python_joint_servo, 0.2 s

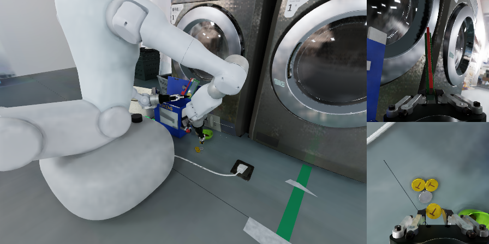R joints -16 38 -71 93 -52 -16 -34, 395 -226 63, 39 9 -92, 46 84 28, 27. L joints 39 -56 39 -77 -57 -36 22, 457 -66 310, 54 -83 13, -83 -49 26, 13. Camera -395 -740 728, 67 56 -49, 64 -77 0
right.servo_j([-0.273, 0.670, -1.235, 1.620, -0.911, -0.282, -0.590])
right.gripper.move(0.027)
left.servo_j([0.685, -0.970, 0.680, -1.336, -0.991, -0.631, 0.377])
left.gripper.move(0.013)

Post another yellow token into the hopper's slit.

right.servo_j([-0.276, 0.628, -1.279, 1.637, -1.019, -0.283, -0.516])
right.gripper.move(0.022)
left.gripper.move(0.000)
